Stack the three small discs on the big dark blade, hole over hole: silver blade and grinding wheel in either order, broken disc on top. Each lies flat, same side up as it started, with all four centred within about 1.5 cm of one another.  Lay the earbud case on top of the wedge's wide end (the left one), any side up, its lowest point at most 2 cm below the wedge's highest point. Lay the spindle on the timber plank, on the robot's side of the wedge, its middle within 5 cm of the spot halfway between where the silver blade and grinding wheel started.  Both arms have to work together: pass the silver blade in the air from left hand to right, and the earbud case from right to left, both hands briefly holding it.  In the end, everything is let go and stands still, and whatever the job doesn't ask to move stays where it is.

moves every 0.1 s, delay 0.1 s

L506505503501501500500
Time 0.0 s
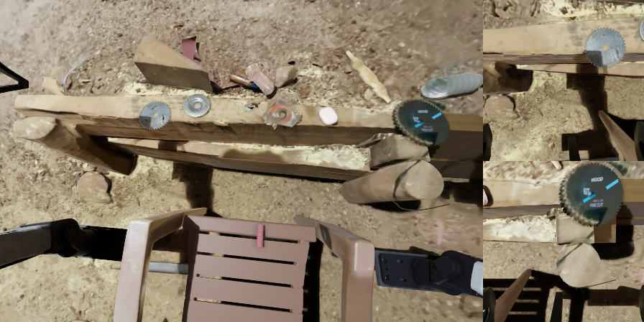C570 R622570295502590544600501494098 L387568313504588547600500492098

L511511505503502499500
L520520510506504498500
L526521513510504498500
L528516516513504498500
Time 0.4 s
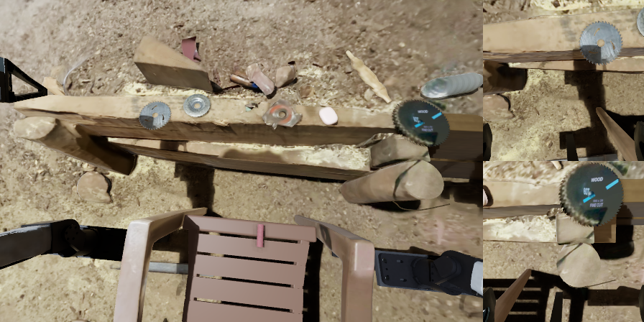C570 R622570295502590544600501494098 L391576314507589544599498488098

L528513520516504497500
L528514524516503497500
L528516525517503497500
L521506522515502497500
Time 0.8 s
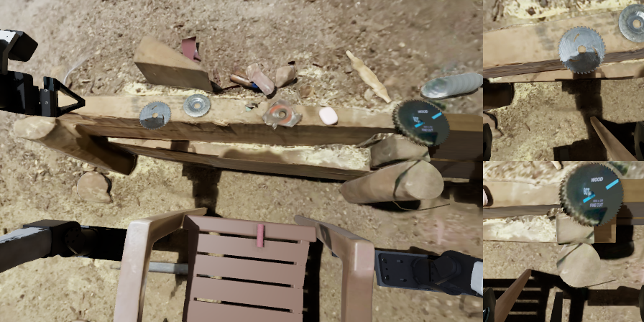C570 R622570295502590544600501494098 L402586317513586549598496480098

L520504522516502497500
L522504523517502497500
L529512522516504496500
L521505519514502497500
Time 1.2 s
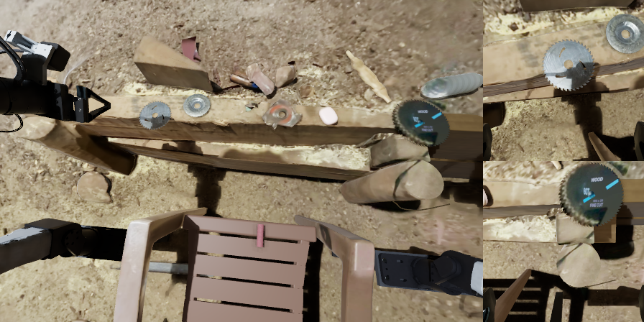C570 R622570295502590544600501494098 L409594321518581555597496475098

L521503522515501496500
L523505524516502496500
L528513523515503496500
L530516524515504496500
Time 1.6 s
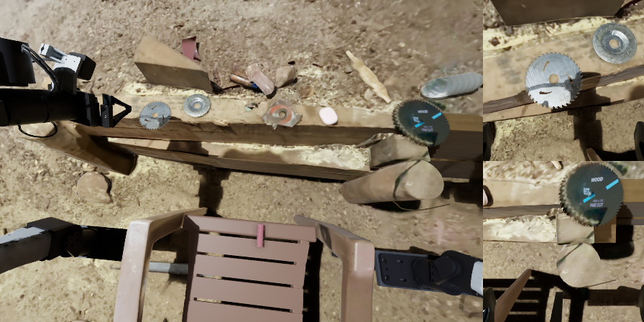C570 R622570295502590544600501494098 L417600324523576561595496469098

L532516527515504495500
L529514527515503495500
L530513527516503495500
L531512527517503495500
